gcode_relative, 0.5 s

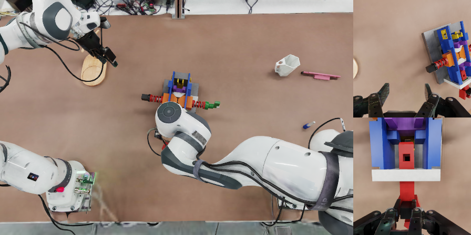R 135 47 137, 1 1 -100, -13 -99 -1, 21. L 444 308 271, -12 -33 -94, -46 -81 35, 67. Camera -86 22 1039, 34 0 -94, -1 -100 0

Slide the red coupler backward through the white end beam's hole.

T1 G91 G1 X9.8 Y-1.5 Z-0.1 A0.0 B0.0 C0.0 S0.4
T2 G91 G1 X0.0 Y0.0 Z0.0 A0.0 B0.0 C0.0 S66.9
